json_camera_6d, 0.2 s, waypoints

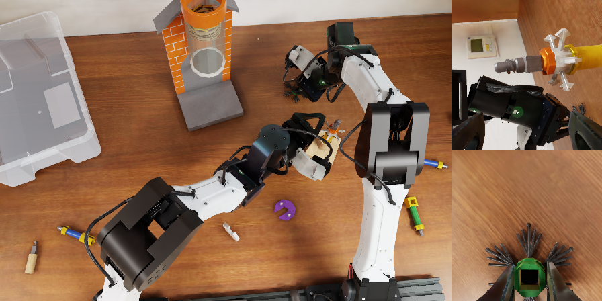R 194 -171 1004, -40 9 91, 60 -73 33, 22. L 194 -54 824, 74 -48 47, -20 51 84, 60. Camera 893, 0 -37 -93
{"right": {"position": [0.194, -0.171, 1.004], "rotation": [-0.692, -0.680, -0.242, 0.599, -0.729, 0.333], "gripper": 0.022}, "left": {"position": [0.194, -0.054, 0.824], "rotation": [0.646, 0.711, -0.277, -0.203, 0.510, 0.836], "gripper": 0.060}}

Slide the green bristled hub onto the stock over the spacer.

{"right": {"position": [0.204, -0.188, 0.944], "rotation": [-0.701, -0.655, -0.282, 0.587, -0.754, 0.294], "gripper": 0.020}, "left": {"position": [0.181, -0.041, 0.812], "rotation": [0.647, 0.711, -0.277, -0.145, 0.471, 0.870], "gripper": 0.060}}
